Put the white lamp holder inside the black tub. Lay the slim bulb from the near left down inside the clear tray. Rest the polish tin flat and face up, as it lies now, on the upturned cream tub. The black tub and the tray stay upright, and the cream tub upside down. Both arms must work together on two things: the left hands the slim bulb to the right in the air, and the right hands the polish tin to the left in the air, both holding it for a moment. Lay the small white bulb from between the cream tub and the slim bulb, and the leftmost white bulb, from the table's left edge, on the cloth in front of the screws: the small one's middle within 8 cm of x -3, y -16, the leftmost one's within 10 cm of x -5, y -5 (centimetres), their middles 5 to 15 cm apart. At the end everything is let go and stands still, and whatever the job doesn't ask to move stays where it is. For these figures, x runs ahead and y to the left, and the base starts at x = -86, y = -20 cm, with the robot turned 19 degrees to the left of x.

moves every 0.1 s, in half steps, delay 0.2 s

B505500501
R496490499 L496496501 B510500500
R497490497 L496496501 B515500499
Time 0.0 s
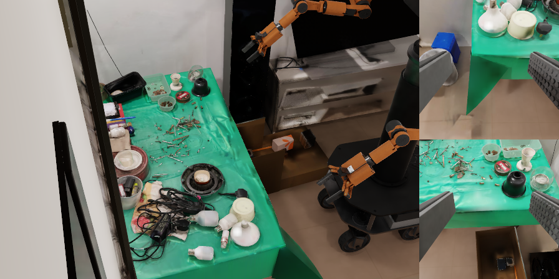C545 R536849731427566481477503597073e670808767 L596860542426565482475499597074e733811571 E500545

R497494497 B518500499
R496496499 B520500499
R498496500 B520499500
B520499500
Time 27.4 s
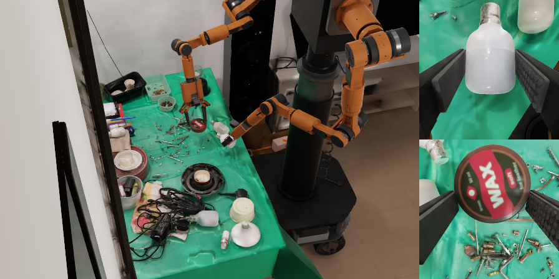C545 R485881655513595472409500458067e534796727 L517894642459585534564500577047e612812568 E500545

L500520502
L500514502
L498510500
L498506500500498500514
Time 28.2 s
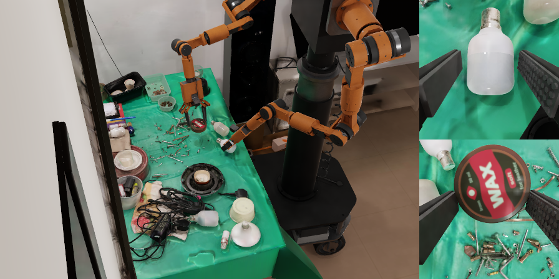C545 R485881655513595472409500458067e534796727 L517900642459585533563500577059e611811569 E500545

hold
L507482493
L517466487
L492456490502512500514
L464450497504522503514
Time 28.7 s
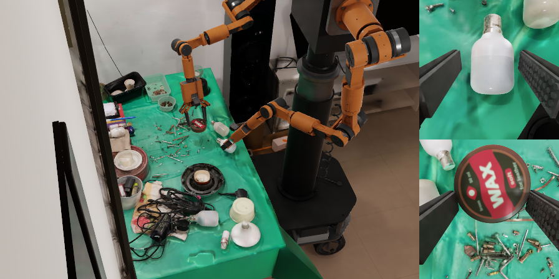C545 R485881655513595472409500458067e534796727 L517896641459585533563500578059e610811567 E500545

L426446504507530505510
L406446510509538506500
L401446507507536505500e378464468
L411452509505532505500e394460490
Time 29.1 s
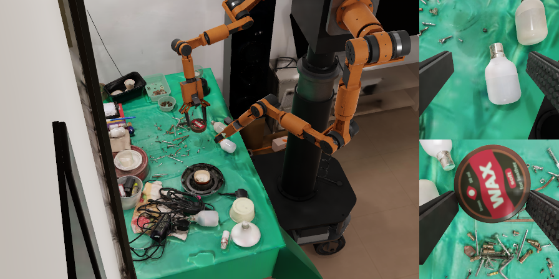C545 R485881655513595472410500457067e534796727 L505885642466582547580499560071e595809557 E500545

L437464510506522503500
L456476506504514503500
L477488502502508500500
L494496499e501500506
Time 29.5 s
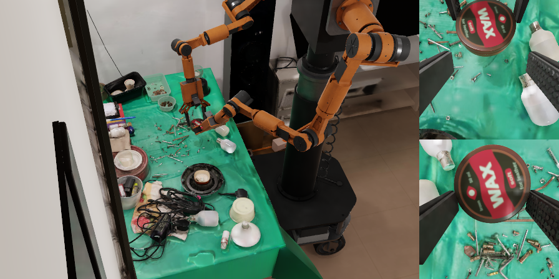C545 R485881655513595472410500457067e534796727 L491877643472579554589500545071e577802553 E500545

Le511506508
hold
hold
hold
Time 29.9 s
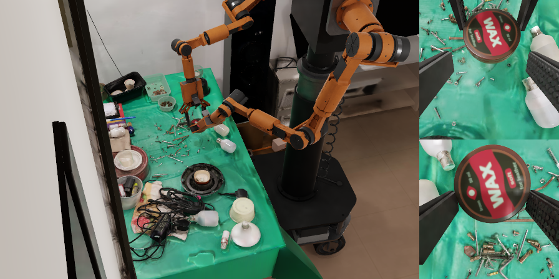C545 R485881655513595472410500457067e534796727 L490876644474579556590500543071e574801554 E500545

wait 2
L496512509
L495526517
L492526521
L490522520
L492512519e497498524
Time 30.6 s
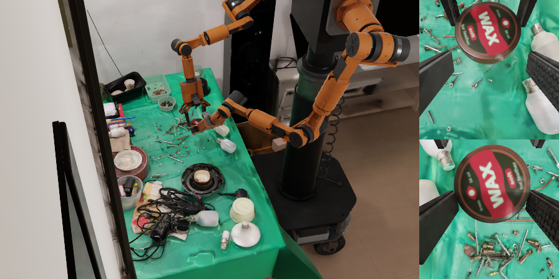C545 R485881655513595472410500457067e534796727 L490882647475579555591499542071e574801557 E500545

L493502517e500500520
L496500511
hold
hold
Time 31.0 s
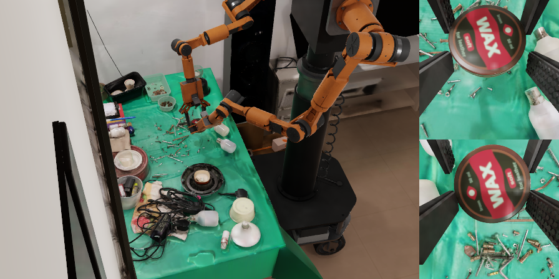C545 R485882655513595472409500458067e534796727 L488883650475579555590499543071e572800561 E500545

hold
L495498503
L493496505
L493494505502498502494
L495498503502498500494
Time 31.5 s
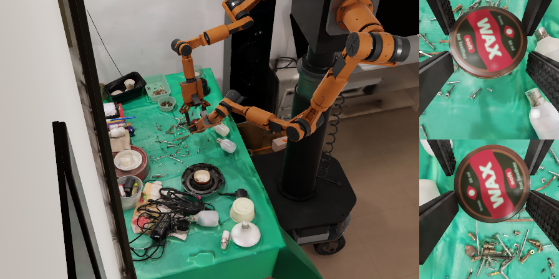C545 R485882655513595472409500458067e534796727 L488883650475579555591499543071e572800562 E500545

L498500500500500500489
L500498502500500500489
L500500500500500500494
L500500498500500500494
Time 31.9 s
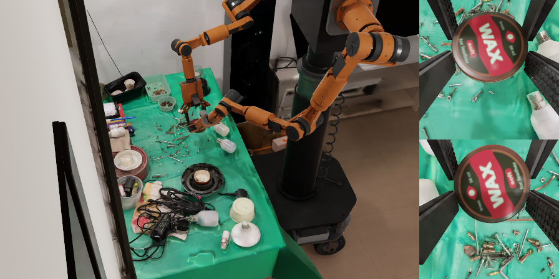C545 R485882655513595472409500458067e534796727 L487883651474579556590500543068e572800562 E500545

L500500500500500500494
L500500500500500500504
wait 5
R500500502500500500514
R499500504500500500505
R493494517
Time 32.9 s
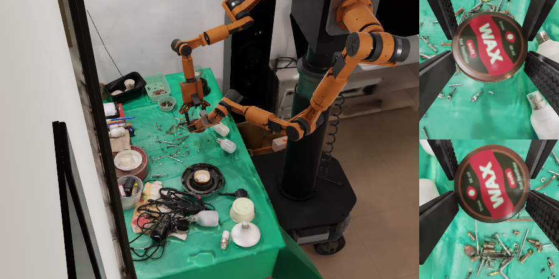C545 R485882655513595472409500458068e534796727 L487883651474579556590500543068e572800562 E500545

R488490528
R497480518494514499494 L510498482
R510470502488530498494 L517498463
R520464494487534495489 L529500432498496500500
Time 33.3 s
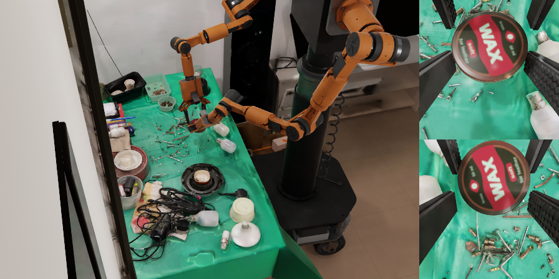C545 R484879657512594470408500461070e536798730 L487881650473578556590500543068e574801559 E500545

R522460490487536495489 L541498412498494500500
R518470493488528498489 L548500399498494500500
R513482496492518498489 L551500392498494498500
R504492499496510499491 L552502390500496498500
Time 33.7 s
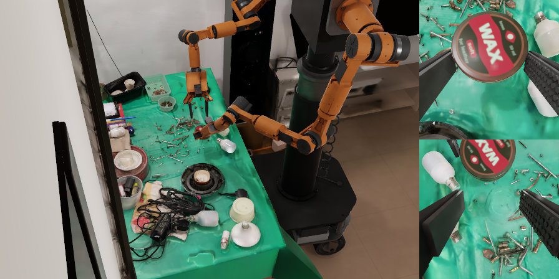C545 R488871655506591458401500486053e544802735 L495880633471579555589500546068e583804546 E500545

R502498500500502500495 L551502392500496500500
L552506390498494500500
L552506390498494500500
L551506392498494500500
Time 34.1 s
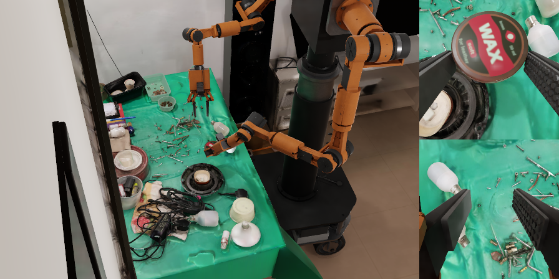C545 R489870655505590456400501490044e547804737 L505881609470579553587500550068e597803527 E500545

L551508392
L553510392500496498500
L551512392500494498500
L551514392498494500500
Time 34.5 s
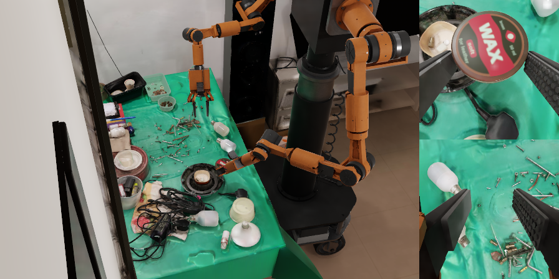C545 R489870655505590456400501490044e547804737 L516882586468579552585500553068e611798510 E500545

L551514392498492500500
L547514401500494498500
L544512411500496498500
L531508435e524466468
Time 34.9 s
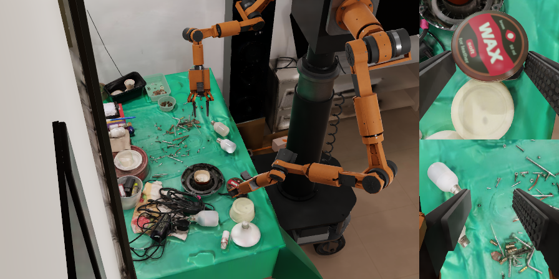C545 R489870655505590456400501490044e547804737 L526884566466580550583500556068e620789497 E500545

L522506457498496500500e518480483
L512502482
L503502494
hold
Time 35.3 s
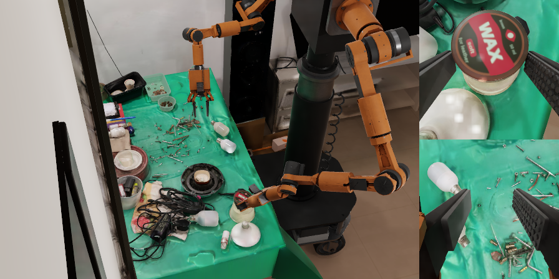C545 R489870655505590456400501490044e547804737 L532886553465580548581500558068e624782490 E500545

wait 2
L498512502
L497524504
L499522504
L500518502
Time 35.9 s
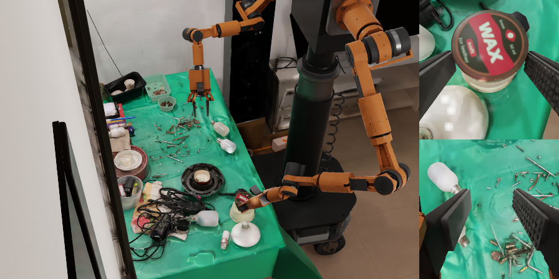C545 R489870655505590456400501490044e547804737 L532889553465581548581500558068e624783490 E500545

L498514500
L498510500
L500506500502500498514
L500504500502500498505
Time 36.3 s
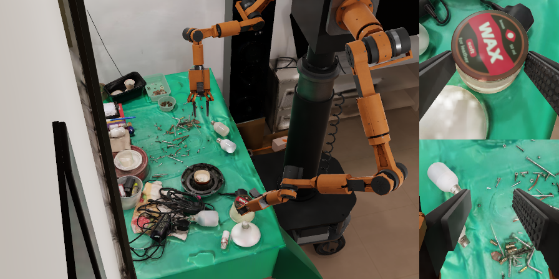C545 R489870655505590456400501490044e547804737 L532892553465580548581500558068e623784491 E500545

hold
hold
hold
hold
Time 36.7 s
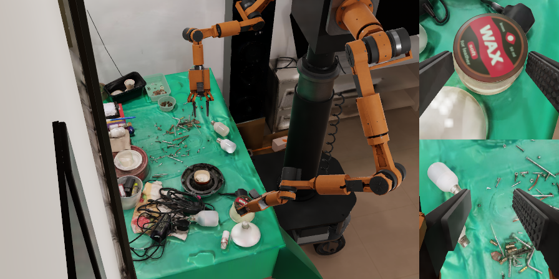C545 R489870655505590456400501490044e547804737 L531892554465580549581499558071e622783491 E500545

L506484491
L514468480
L502452466496512499500
L490440457492524498500
L465432440488532498494
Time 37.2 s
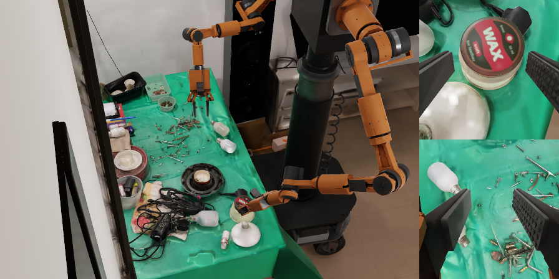C545 R489870655505590456400501490044e547804737 L533888551467580550583499556071e622780488 E500545

L453434428488538498494
L439458415488540498489
L434486408486540497489
L436518418488540498489
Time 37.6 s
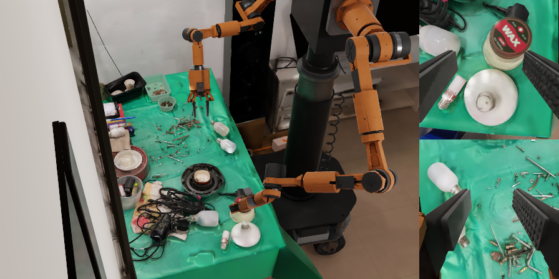C545 R489870655505590456400501490044e547804737 L526875537481585550595502532064e608770480 E500545

L441548427488542498489
L454564452489538496489
L467570471491534496489
L480554486492524498492
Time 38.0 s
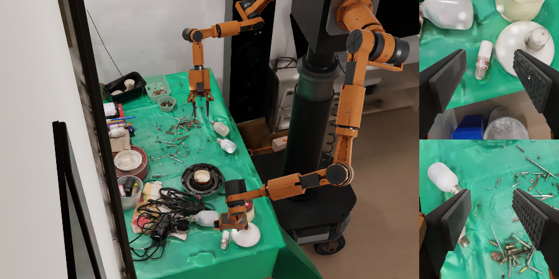C545 R489870655505590456400501490044e547804737 L515882519498590544600502500047e584771489 E500545

L486536497496514499500
L494518497498506500500
L495502505
hold
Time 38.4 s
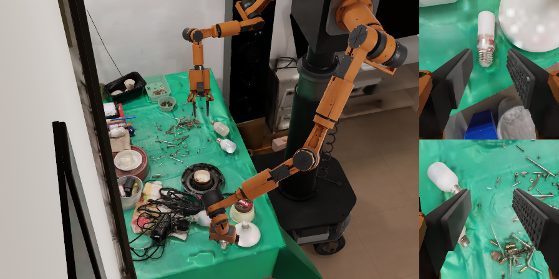C545 R489870655505590456400501490044e547804737 L512894515507592539598500482036e566773503 E500545

hold
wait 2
L502512502500502500500
L503526505500504500500
L502530511
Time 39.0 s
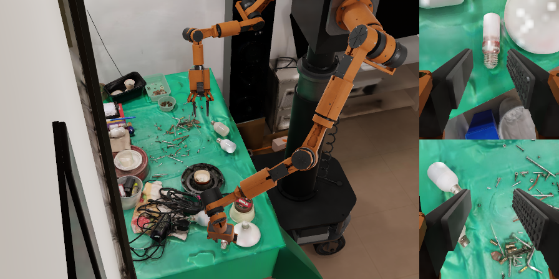C545 R489870655505590456400501490044e547804737 L511895516507592539598500482036e563773505 E500545

L499528516
L499524514
L500520512
L498512508502500498493e495510507
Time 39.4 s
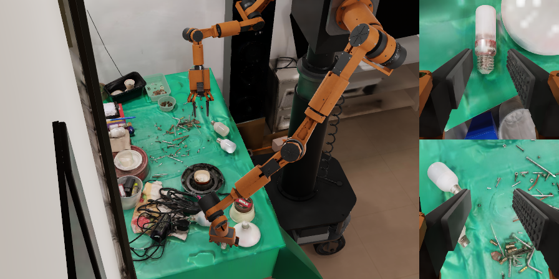C545 R489870655505590456400501490044e547804737 L512901518507592539598500481036e557773512 E500545

R500504500 L500508502500500500493
L500502502500500500486
L500502500500500500486
L500502500500500500486
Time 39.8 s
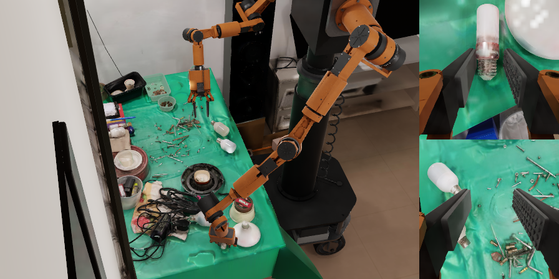C545 R489870655505590456400501490044e547805737 L512903519507592539598500481025e556774514 E500545

L500500500500500500487
L500500500500500500493
L500478500500500500493
L500456500500500500493
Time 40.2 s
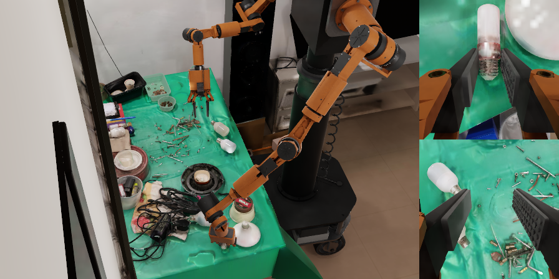C545 R489870655505590456400501490044e547804737 L512903519507592539598500481023e556773515 E500545

R500496500 L485450505498498502490
L495456526500498500490
R500506500e500510502 L501442547502496500490e624532387
R502512500e497530504 L491432576e637548372
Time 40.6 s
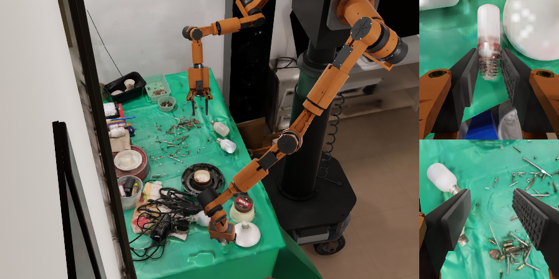C545 R488867656504590456400500491044e547800737 L510894520507592538598500482023e559769511 E500545

R500524502e500528502 L508424605498498500490e604532402
R498518502 L507432634500496498490e553514459
L496466626500496500490
L483486619500494500490
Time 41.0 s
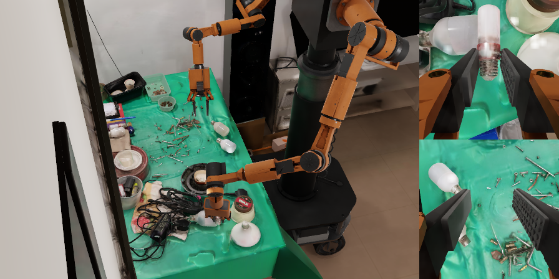C545 R489869655505590456400501491044e548800737 L507880541505592539599500488022e571773501 E500545

L479490620502494500490
L479494620500494502490
L479498620500494502490e486544571
L479496622502494500490e488548581
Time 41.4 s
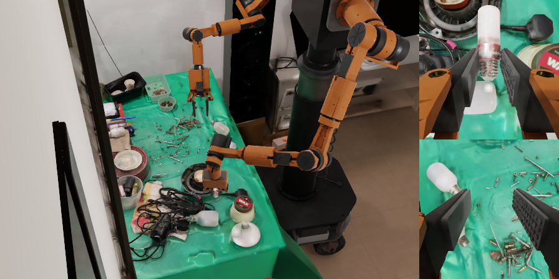C545 R489869655505590456400501491044e548800737 L503878566503592539600500494022e570777509 E500545

L482498623500494500490
L481498623500494500490
L479498622502494500490
L479500622500494500490e482526603
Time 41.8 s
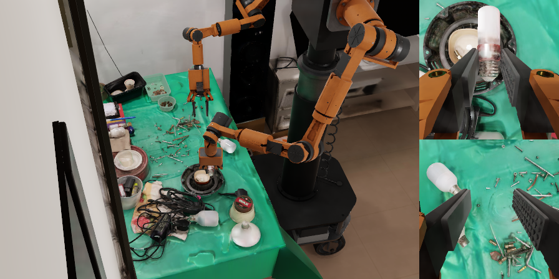C545 R489869655505590456400501491044e548800737 L499878593501592539600500499022e566784525 E500545

L479500622500494502490e487524611
L480500626502494500490
L480502623500494500490
L480500614500494500490
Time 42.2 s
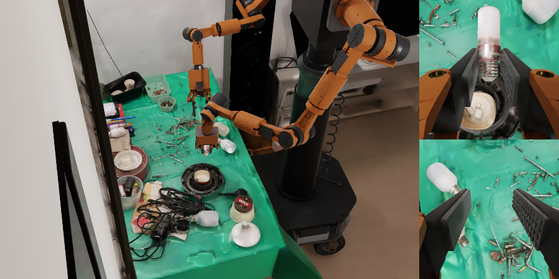C545 R489869655505590456400501491044e548800737 L495879619499592539600499505022e561787546 E500545

L482500604502496500490
L485500577e490490573
L490500551500498500490e496492552
L497500526
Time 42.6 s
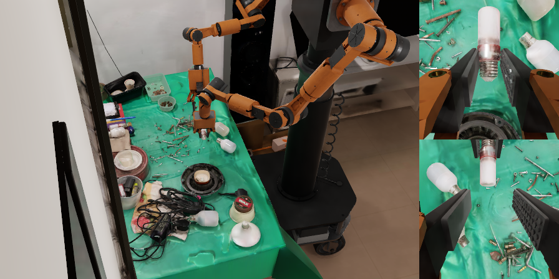C545 R489869655505590456400501491044e548800737 L491879640497592540600500508022e556785563 E500545

L499500506
hold
hold
hold
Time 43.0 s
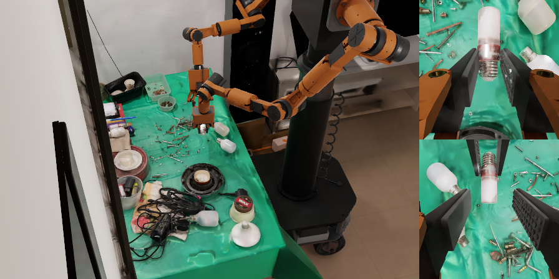C545 R489869655505590456400501491044e548801736 L491879643497592539600499509023e556784568 E500545

hold
R503516496
R505532493502498500500
R506536489
R503532486
R503528486
R502524488
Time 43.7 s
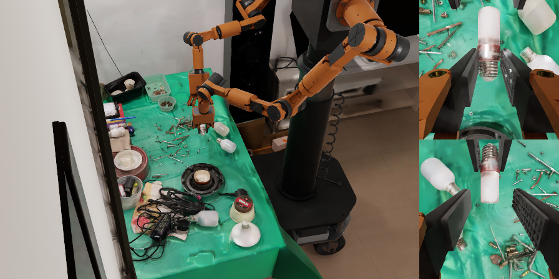C545 R489876654505590457400501490044e548801735 L491879643497592539600499509023e556784568 E500545

R502514492500500500494
R501506496500500500494
R500502500500500500489
R498500500500500500489
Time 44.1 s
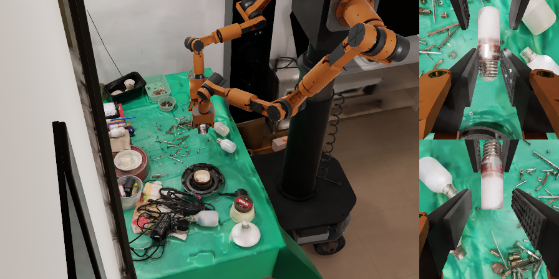C545 R490879652505590457400501490038e548801733 L491879643497592539600499509023e556784568 E500545

R498502500500500500489
R500502500500500500489
R500500500500500500489
R500500500500500500489
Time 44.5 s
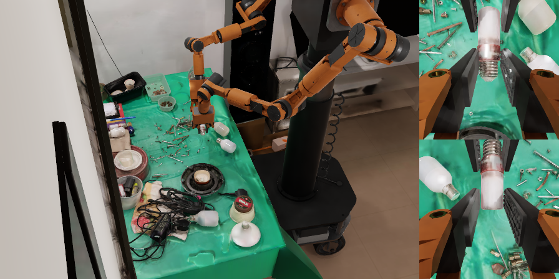C545 R490879652505590457400501490022e548801733 L491879643497592539600499509023e556784568 E500545

R500502500500500500489
R500502500500500500494
R500500500500500500494
R500500500500500500494
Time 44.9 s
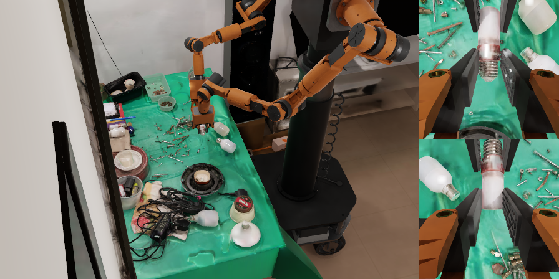C545 R490879652505590457400501490021e548801733 L491879643497592539600499509023e556784568 E500545

R500500500500500500504
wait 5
L500500500500500500524
L500500498500500500524
L500500498500498500518
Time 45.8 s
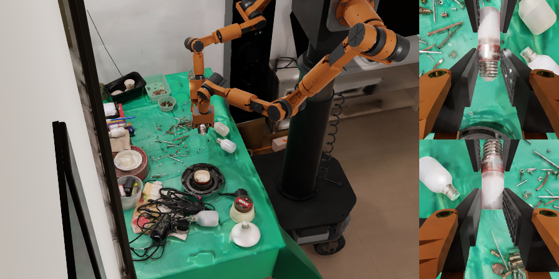C545 R490879652505590457400501490021e548801733 L491879643497592539600499509027e556784568 E500545

hold
L503484486
L508466471
R489500516500514500500 L529466453506484503500
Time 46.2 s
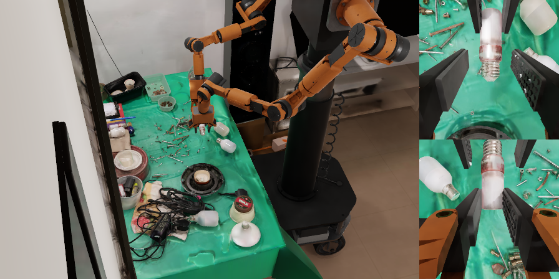C545 R490879652505590457400501490021e549801734 L490878642497592539600500510045e557785566 E500545

R479496533500526500500 L552470441511468504500
R467496555498542500500 L580480424513456505500
R454494573496558499500 L591480416515448507500
R449498584496564499500 L593484418515452507500e693558447
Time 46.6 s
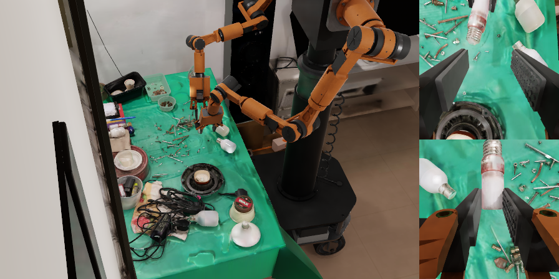C545 R486878658497590456401502510021e553802737 L499868630484588544595501532045e577797551 E500545

R446500590498566498500 L588484425515454505500e686538472
R446500590498568498500 L567490446510464502500
R447502586496568499500 L546496464506478503500
R449506586496568499500 L521496484504490503500
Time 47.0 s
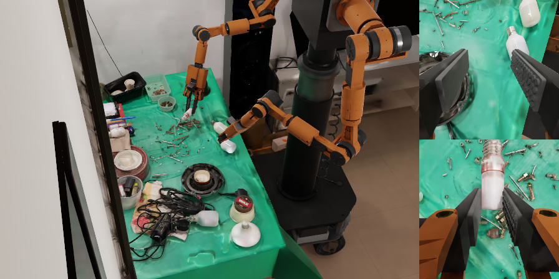C545 R473878676477589462419504559021e562805742 L517866614466583544579500561045e609806541 E500545

R449508586498568500500 L505500493
R449510586498568500500
R447510585498568500500
R447512583498566500500
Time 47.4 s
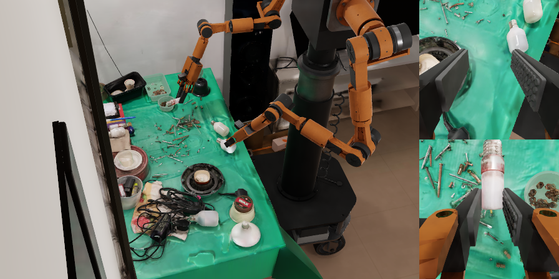C545 R462879694462589475456506589021e566806741 L519865612463582543576500565045e618807541 E500545

R450514580496566499500 Le494498489
R451512576496568499500 Le492498486
R453512572498568500500
R456512569498566498500
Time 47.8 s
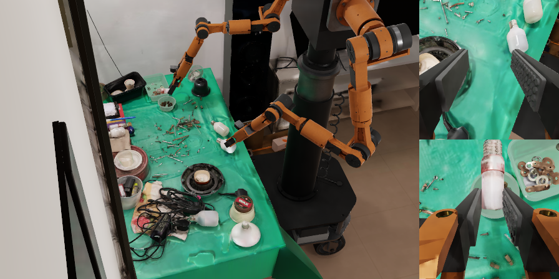C545 R450882715455589499515509599021e562804732 L519865612463582543576500565045e618807540 E500545

R456512569496564497500
R449514574498556500500
R444518581498548500500
R458514561498536500500
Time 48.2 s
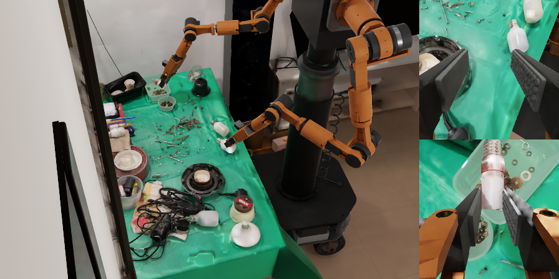C545 R442885728460590517556510582021e551800726 L519865612463582543576500565045e618806539 E500545

R472508539500526500500
R488504520500512500500
R495500505
hold
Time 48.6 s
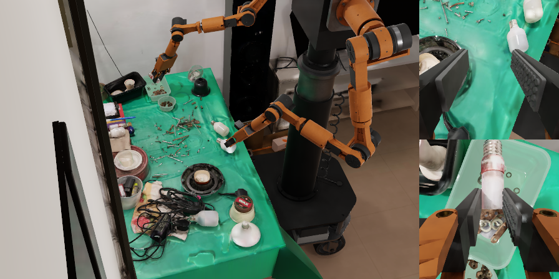C545 R434888740466590526575510565021e538794727 L519865612463582543576500565045e618806539 E500545

hold
hold
R498516502
R495532503502498500500
R497542506
